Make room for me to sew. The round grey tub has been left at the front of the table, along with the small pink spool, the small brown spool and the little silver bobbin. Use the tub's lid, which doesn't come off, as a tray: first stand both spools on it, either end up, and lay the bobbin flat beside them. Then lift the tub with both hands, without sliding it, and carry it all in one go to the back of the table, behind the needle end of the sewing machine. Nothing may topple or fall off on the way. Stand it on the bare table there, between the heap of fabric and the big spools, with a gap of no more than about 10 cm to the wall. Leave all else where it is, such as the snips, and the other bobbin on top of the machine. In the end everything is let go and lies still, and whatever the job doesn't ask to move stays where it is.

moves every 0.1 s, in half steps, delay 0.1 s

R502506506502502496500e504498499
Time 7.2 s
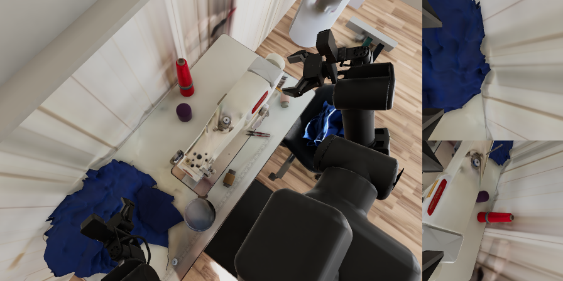C575 R553663348421560516521502598107e620678283 L417700242443562553568501573107e499691165

R513524521505506488500e513492494
R529550539512510474500e525484489
R547574554518514460500e538474483
R562590562522514449500e548464482
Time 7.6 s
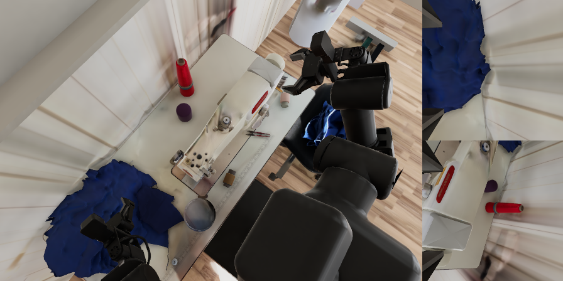C575 R558669354431568525527492596107e624676282 L417700242443562553568501573107e499691165

R578598565527512439500e555454481
R588600561532506433500e558446478
R592600550535496427500e560438477
R587596539535484424500e558432478
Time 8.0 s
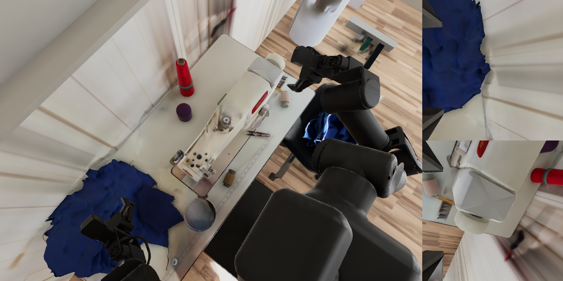C575 R574687369467581549523457587107e634666278 L417700242443562553568501573107e499691165

R577590521533474426500e554426482
R561586503532464430500e549422484
R545586482526454435500e543422486
R531588460518448445500e538424488
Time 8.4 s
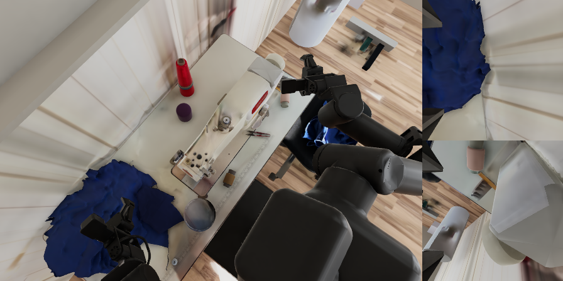C575 R588702375495573568478432570107e644653275 L417700242443562553568501573107e499691165

R521588442510446454500e532428491
R516582430504450462500e524436495
R512570429501456470500e517448498
R510556438497466479500e511460498
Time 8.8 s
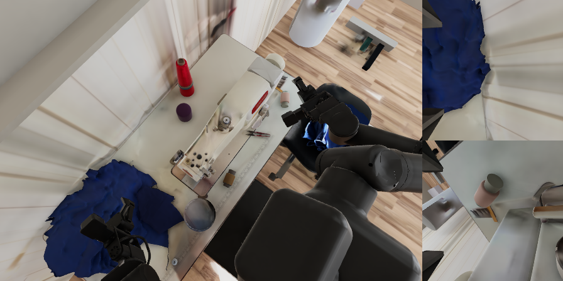C575 R590717365490567573436439548107e650640273 L417700242443562553568501573107e499691165

R509536458495480488500e506476500
R505516482497492497500e503490500
R500504494
hold
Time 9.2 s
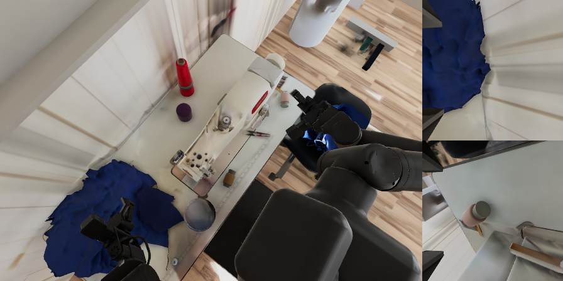C575 R592722358486569571427445540107e651635273 L417700242443562553568501573107e499691165

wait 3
L500504497e505500496
L504512489503500497500e516500488
L509526479507500496500e536500474
L511538464507500496500e552498460
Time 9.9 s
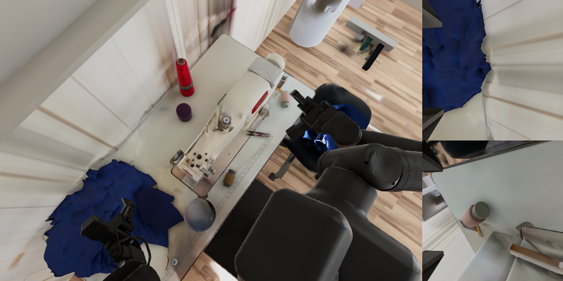C575 R592723358486569571427445540107e651635273 L417701241443561555569499573107e501691163

L520550450506502495500e567494449
L529556435505506496500e578486440
L539558423502510499500e590478432
L551560413497514500500e594466429
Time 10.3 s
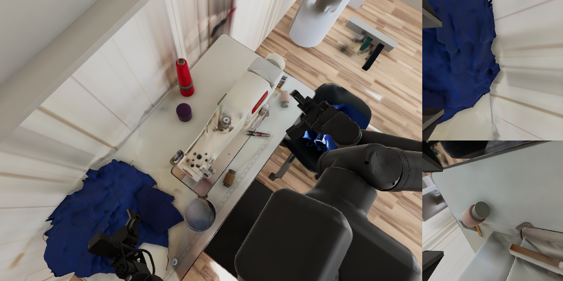C575 R592723358486569571427445540107e651635273 L421709232446559561572494569107e514689153

L566558408494518500500e596454427
L580556403489524499500e594444429
L596552403483532499500e590434432
L607548404480536496500e581426438
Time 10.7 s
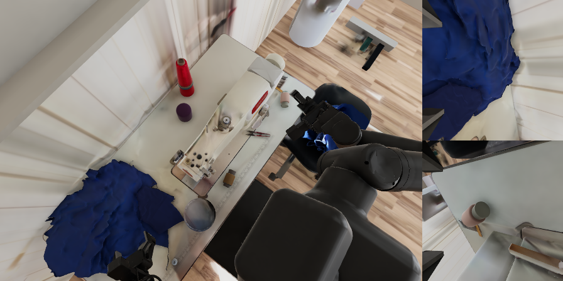C575 R592723358486569571427445540107e651635273 L435718215456561567583498556107e532680139

L614544406478538493500e570422444
L615538410476538491500e561424452
L609530418477536488500e551428461
L596524427480532489500e538438470
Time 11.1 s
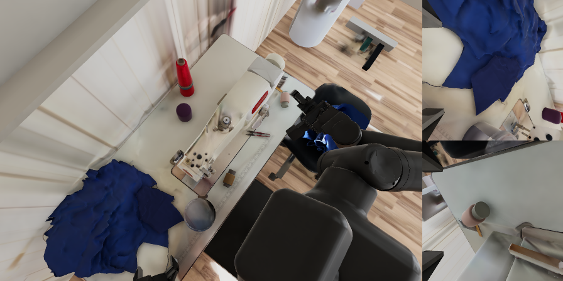C575 R592723358486569571427445540107e651635273 L457726198478572566595500531107e545666129

L573514444485524492500e527452479
L545510463489514494500e516470488
L518504484495504497500e506488495
L503500497
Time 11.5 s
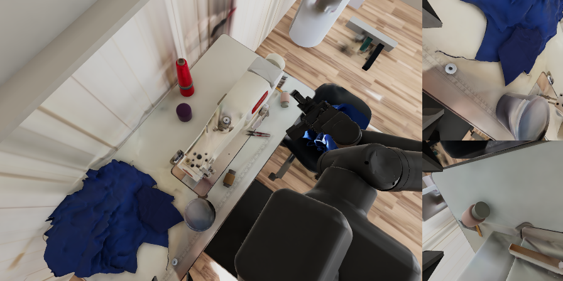C575 R592723358486569571427445540107e651635273 L470728189492578562599497517107e550658125

hold
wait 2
R498502501497496497500 L500502500503502500491
R496504501496494495500 L501504502503502500491
R492506507494486490488 L498508501503502503472e479484476
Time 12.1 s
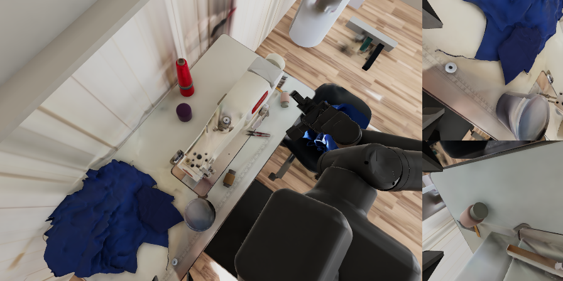C575 R591723358485570570426446539107e651634274 L470728189492578562599497516103e550657124

R490510506489480488488 L498508507504504505477e474482470
R487512509488476484479 L504512505504508502462
R487514509486472481486 L504512507506506500474
R484514509486470481480 L501512507504504502471
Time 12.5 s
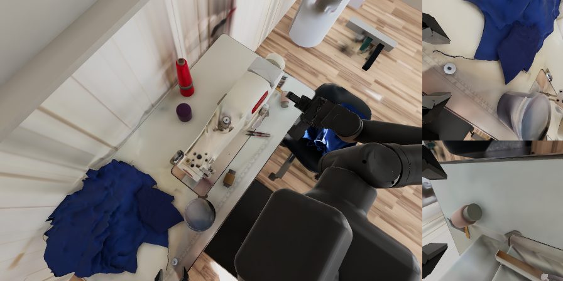C575 R588726358482577561416456531089e651630282 L470730190492576564599499513066e546655121

R486512512487470479486 L499512511504504502484e480496486
R485514510489472478481 L498512510504502502485e478494484
R484512512490474479487 L502512509503502500492
R487512509493480485486 L504512510502502499493
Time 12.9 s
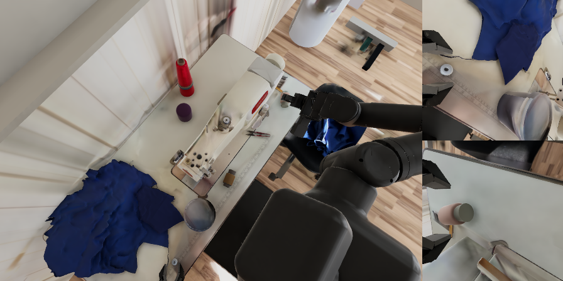C575 R585729359483585550406471516067e648625295 L469732191492575566599500512042e543655119

R491510511495484488492 L501510510
R494516511498492491494 L498508510
R495520515499496496500 L498510510
R496524514 L499510511
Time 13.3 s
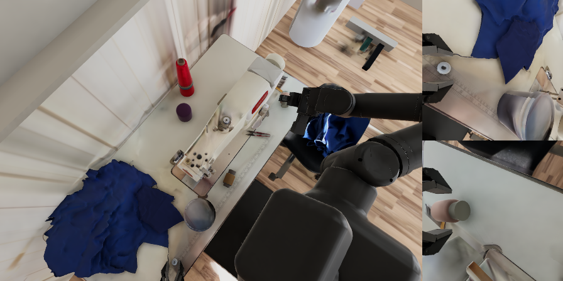C575 R583732361484588546403478508056e645624302 L470734193493575566599500511037e542657119

R496524514 L499510511e488502495
R497516508 L499508508e488500495
R497508505 L500506506
R498502504500500500475 L501502504500500500473
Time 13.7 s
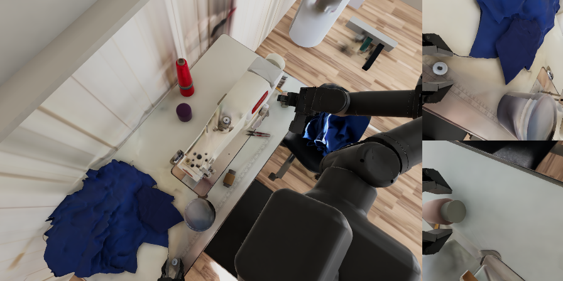C575 R582735363485588545403479508056e643626306 L469736195493575566599500511037e540657119

R498500504500500500475 L500500503500500500473
R500500503500500500482 L500500503501502502481
R498500501500500500491 L500500503501502502492
R498486501500500500491 L501488502500500500492
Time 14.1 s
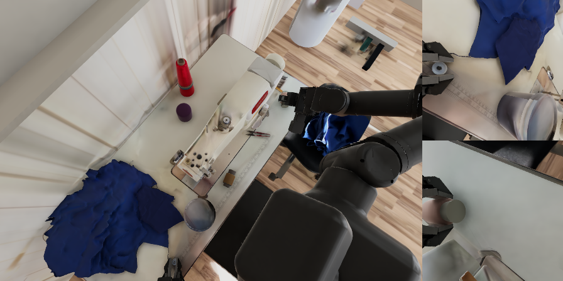C575 R582736363485588545403479508040e643626306 L469736195493575566599500511020e540657119

R498474501500500500491 L500476500500500500492
R500466497 L500468500
R501464492 L500470500
R500466479 L501470504
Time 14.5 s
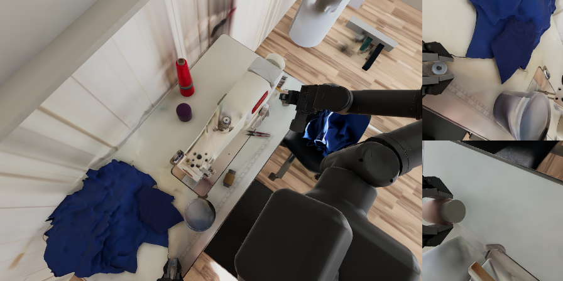C575 R582731363485588545403479508040e645624303 L469732195493575566599500511020e541656118

R501466470499498498490 L502472506500502500490
R499456448500494497490 L504460510499506498490
R499444432500494497490 L506450513496508498490
R500438418497494497490 L506440519497510500490
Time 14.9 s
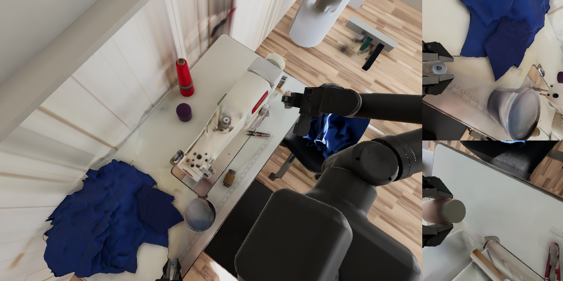C575 R582723355485588545402480505040e648620296 L470725197495576565600499509020e541654117

R498434419497494497490 L509440519497510500490
R499446435500494497490 L505452514498508501490
R499458450 L503462513
R502478475 L502480506
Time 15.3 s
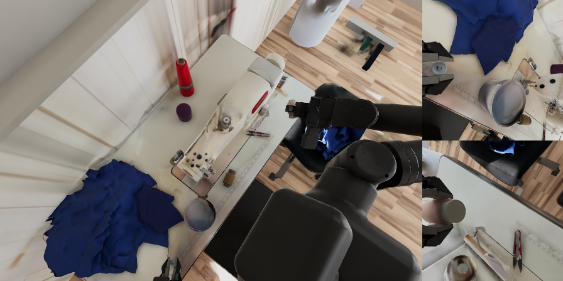C575 R581712341484589543402482502040e651612284 L472715200499577564600499504020e539652115

R501492492 L501492502
hold
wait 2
R496502495497498500490e500498506
R481508485491494505490e498498515
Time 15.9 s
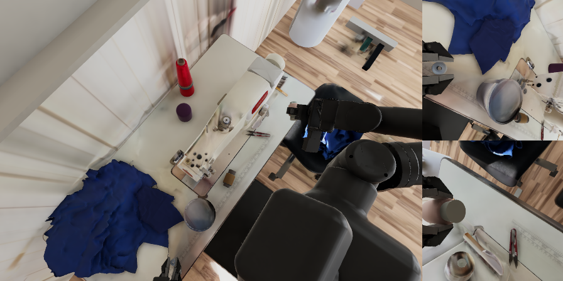C575 R581710338484589543402482502040e652611282 L472713200499577564600499503020e539652115

R457516469484490512490e495500531
R437522452478488517490e490504546
R420526432470484523490e485506558
R408526413461482529490e478508569
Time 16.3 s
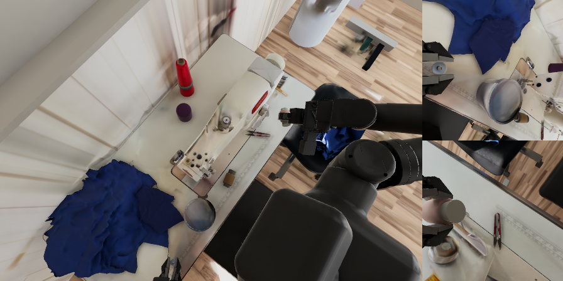C575 R571713331472591530404472498040e650611289 L472713200499577564600499503020e539652115

R401520395455482531490e470512579
R398510380451482532490e463516585
R398498368444484533490e454518590
R402484363440488531490e444524594
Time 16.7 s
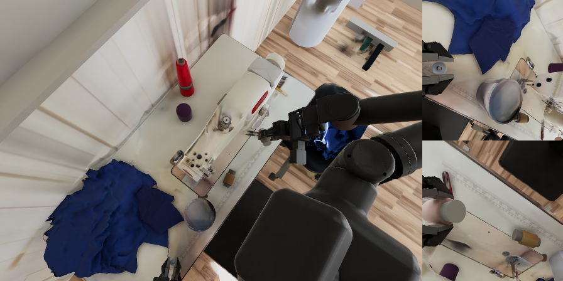C575 R550715308449586495414449500040e644614305 L472713200499577564600499503020e539652115

R408472360437492528490e434528592
R414460362433496527490e424532590
R422452371432502522490e416536584
R430450386434508515490e410540576
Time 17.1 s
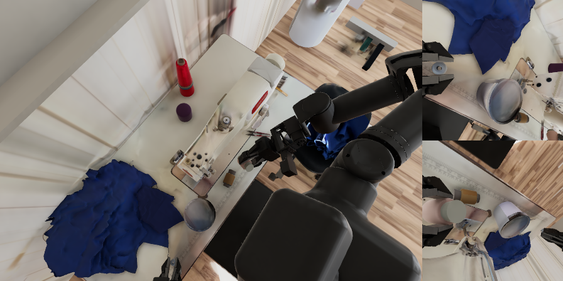C575 R530707281433561458427437526040e630620323 L472713200499577564600499503020e539652115

R435450398434510510490e402544567
R439456412437514504490e398548557
R443468425442518497490e396548545
R450478437448518492490e396546535
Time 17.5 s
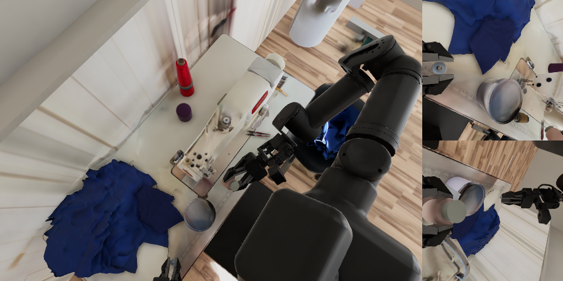C575 R517698264424535445435449557040e613627335 L472713200499577564600499503020e539652115

R453490446454520487490e398546526
R461504452460520482490e403546516
R469512455466518482490e410542507
R474520461472516480490e418540500
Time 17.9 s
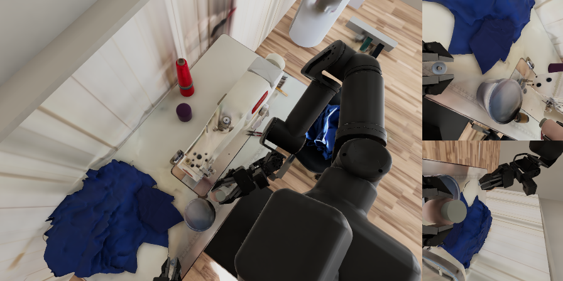C575 R506695253417523449445481581040e591637341 L472713200499577564600499503020e539652115

R480526465479514479490e427534495
R485524471484512482490e438530493
R492522475487510485490e451524492
R496520483492508488490e464518492
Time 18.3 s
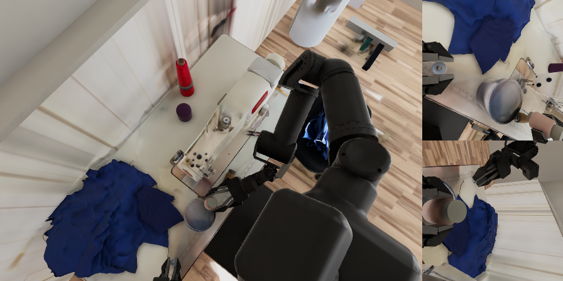C575 R501700247415527454453501588040e578643340 L472713200499577564600499503020e539652115

R499514487496504493490e479512494
R502506493e492506497
hold
hold
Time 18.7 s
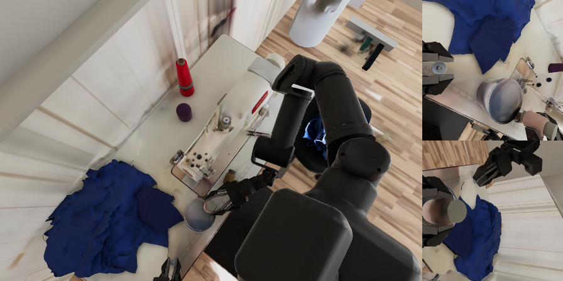C575 R501701245415530456455505589040e573646339 L472713200499577564600499503020e539652115

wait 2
R492504499503502497490
R482506497505502496490
R473500494505502496490
R471500494505502496490
R469498492506502498490
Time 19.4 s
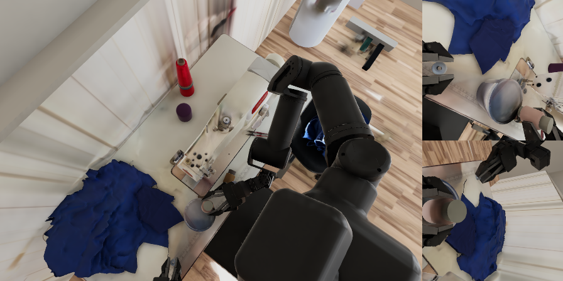C575 R498704244416535459457504590040e570646338 L472713200499577564600499503020e539652115

R471500494506502498490
R471500494505502496490
R471500494505504496490
R471500494506504498490
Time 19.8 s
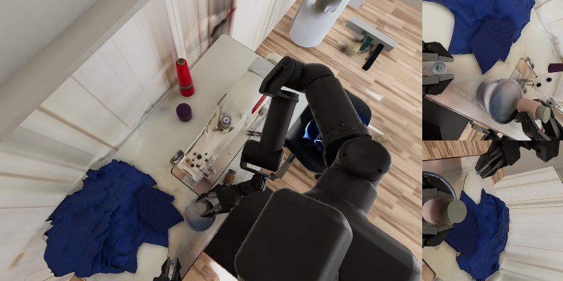C575 R493705243416539461459503591040e564646338 L472713200499577564600499503020e539652115

R471500494505502496490
R472504495505502496490
R475504498506502498490
R485512498
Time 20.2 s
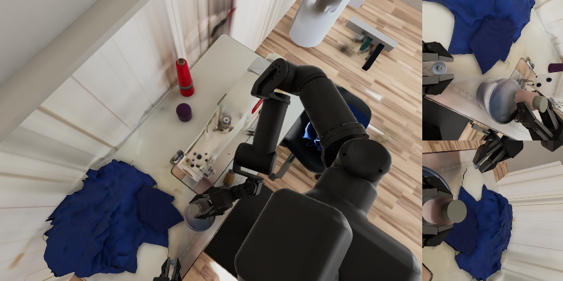C575 R488706242417544465461501592040e558647336 L472713200499577564600499503020e539652115

R490516501
R496514501
R499508498
R500502497500500500514
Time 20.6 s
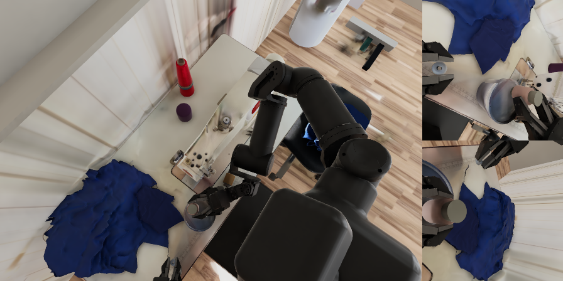C575 R486709242417544466462500592040e557648335 L472713200499577564600499503020e539652115

R499500498500500500513
R500498500500500500511
hold
R508490503
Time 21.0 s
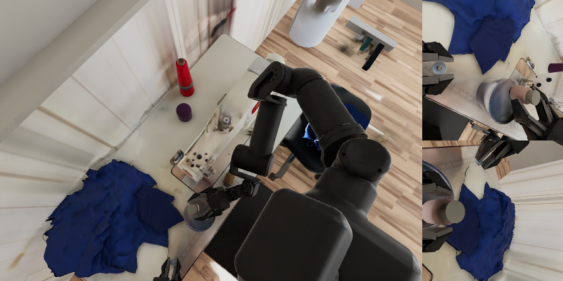C575 R486709242417544466462500592051e557648335 L472713200499577564600499503020e539652115

R514482507
R526468512
R536460514502498499500
R547458512505496493505
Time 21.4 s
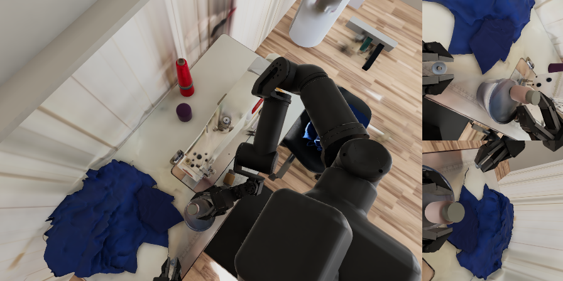C575 R490704243417545466461500592052e560645337 L472713200499577564600499503020e539652115

R551456506508494491505
R544460504508494491507
R535466504508494493505
R520480504505496496500
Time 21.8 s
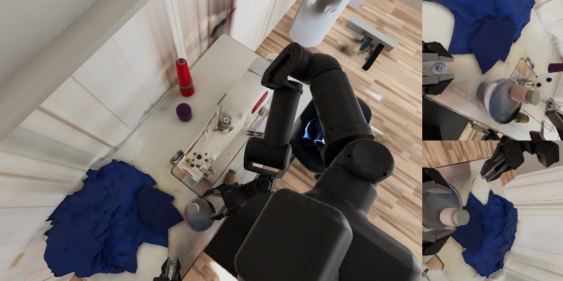C575 R499697244422552465458498591058e564637341 L472713200499577564600499503020e539652115

R507492502
hold
hold
hold
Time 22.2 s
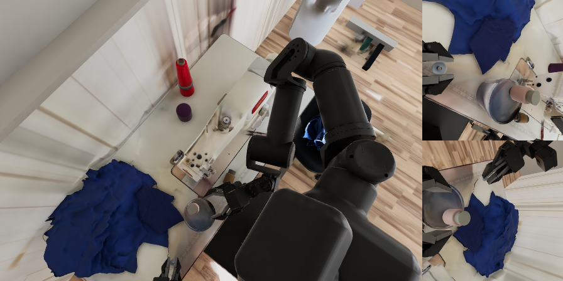C575 R501695245423553465457498590060e565634342 L472713200499577564600499503020e539652115

R510514496506492498500e489494499
R537552497525472489500e458472497
R570598516551452479500e422440493
R589624568573442471500e403412483
R591618625580444467500e410396475
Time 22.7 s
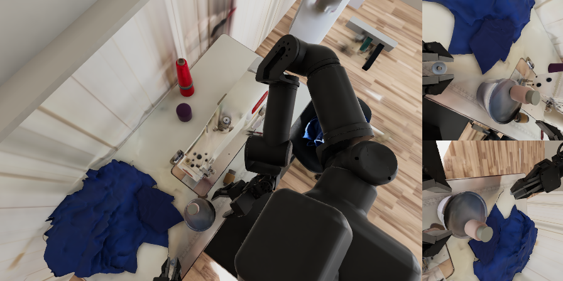C575 R512709247439570463436484575060e556627340 L472713200499577564600499503020e539652115

R570586656576454471500e430398471
R542546628554472482500e456428477
R513514560523490493500e482466489
R503502516
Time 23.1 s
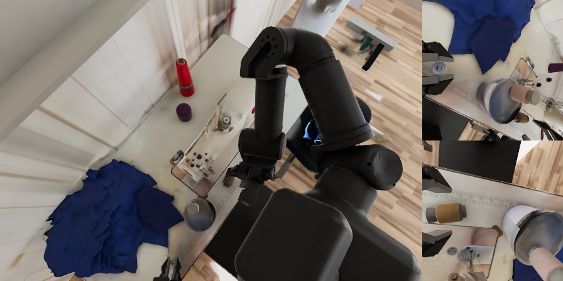C575 R524724271461591484415471544060e543611336 L472713200499577564600499503020e539652115

hold
hold
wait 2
R496506501502498499500
R493512501502498496500
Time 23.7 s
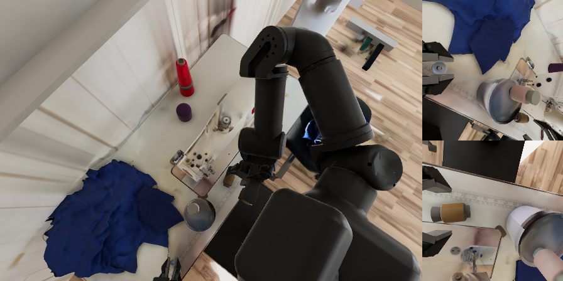C575 R525725272462591485415471543060e543610336 L472713200499577564600499503020e539652115

R490518501502496490500
R487520501502494487500
R484522500503494492496
R485522498503496495500
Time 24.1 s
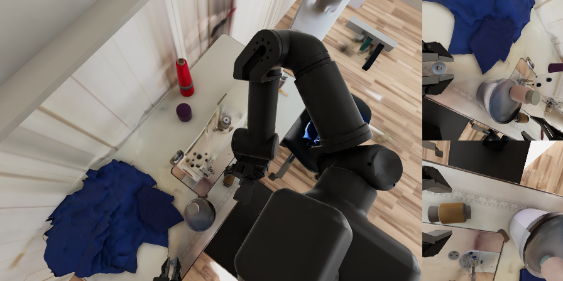C575 R523728273468594486412476540059e539610334 L472713200499577564600499503020e539652115

R489524496500498494500
R489522496
R490524495
R492524491
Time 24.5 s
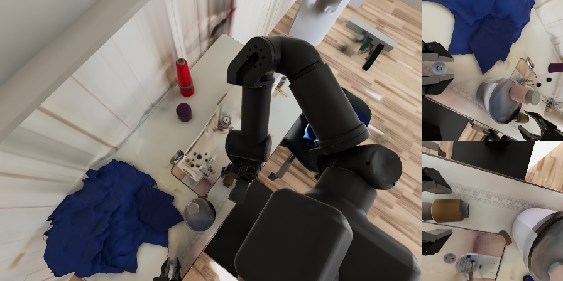C575 R521733273471595487411478539057e536613332 L472713200499577564600499503020e539652115

R495516491
R496508493
R496502495500498500474
R497500497500498500474
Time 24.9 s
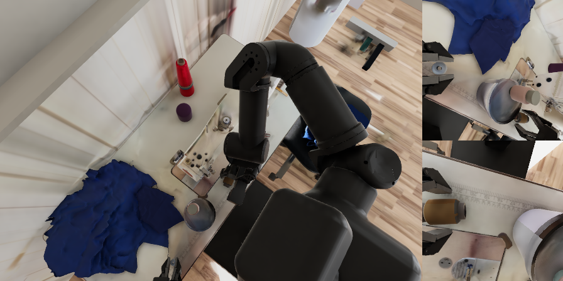C575 R520736272472595487410479539053e534616331 L472713200499577564600499503020e539652115

R497500497500500500481
R499498498501500502491
R497488497501500502491
R500478497500500500491
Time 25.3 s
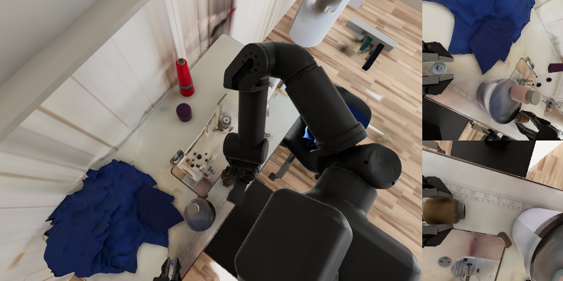C575 R520735272472595487410478539040e534615331 L472713200499577564600499503020e539652115

R499462498498498501490
R503454500497498503490
R511446498494496505490
R519444497492494507490
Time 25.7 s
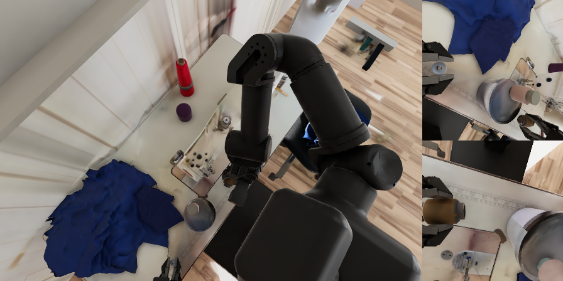C575 R521728271471594485410478537040e537609332 L472713200499577564600499503020e539652115

R526434496491492508490
R527426495489490509490
R523438496491492508490
R518452500494496505490
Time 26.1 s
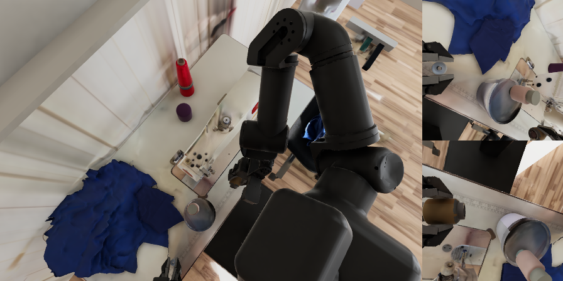C575 R525715270467591476409475533040e547598336 L472713200499577564600499503020e539652115

R510476502
R501492502
hold
hold
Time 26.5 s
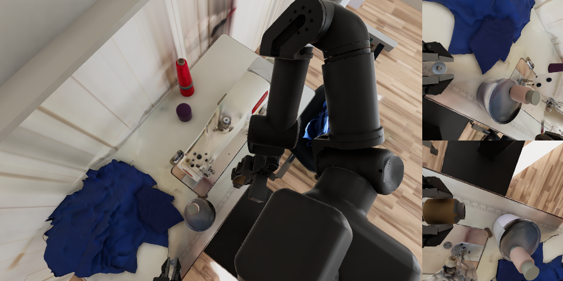C575 R527711270466590474409475532040e553594337 L472713200499577564600499503020e539652115

R498500494498500501490e501502502
R489500481493500504490e498514504
R476500460482500507490e497530508
R464500441475500511490e495546512
R460498426471502512490e493562514
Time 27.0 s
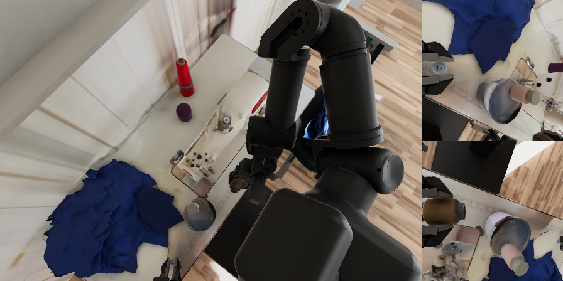C575 R524711264462586467410474534040e552598337 L472713200499577564600499503020e539652115

R454492413464504513490e496576514
R448484407458506516490e501586513
R444478408455508518490e508596509
R444472414453512519490e515604505
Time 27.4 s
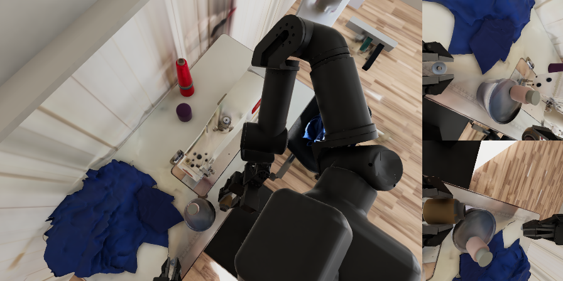C575 R515709249454573449413474541040e552610340 L472713200499577564600499503020e539652115

R444468424452514518490e523608502
R448466437452516518490e531608496
R454466453455520518490e542606490
R461470470456522517490e548602485
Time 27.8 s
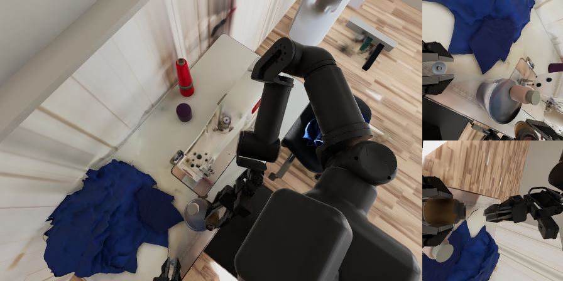C575 R502700232439542433422478558040e557633340 L472713200499577564600499503020e539652115

R468476485458522516490e557594480
R477486501464522513490e561586476
R488494511468524509490e566576475
R499502517473522508490e566566472
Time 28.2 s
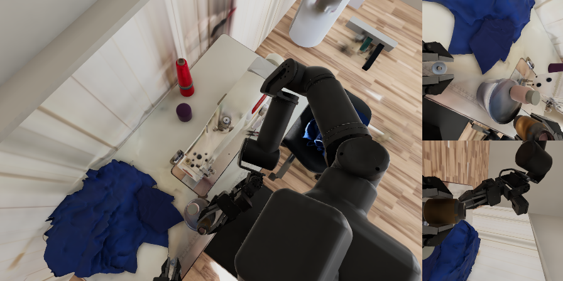C575 R496695230426515435433488573040e568650336 L472713200499577564600499503020e539652115

R508508522475520508490e564556470
R517514525481518506490e563544472
R521516524484516503490e557534474
R521516521487514503490e550526478
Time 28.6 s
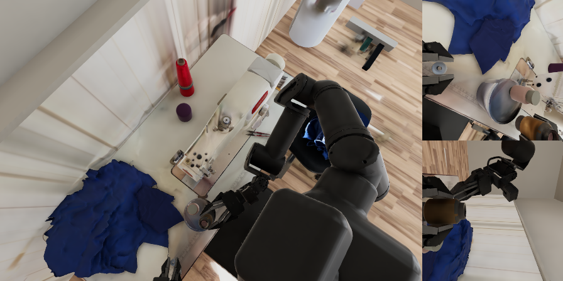C575 R498696234418500443443496582040e580660331 L472713200499577564600499503020e539652115

R520516517490512501490e541520480
R516514512494508500490e531512487
R511508509497506500490e519506491
R504502505e507502496
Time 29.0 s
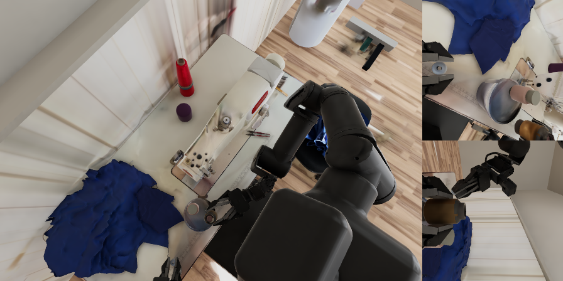C575 R502698237414496449449500586040e587664328 L472713200499577564600499503020e539652115

hold
hold
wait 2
R497504500498502504490
R494510500495502507490
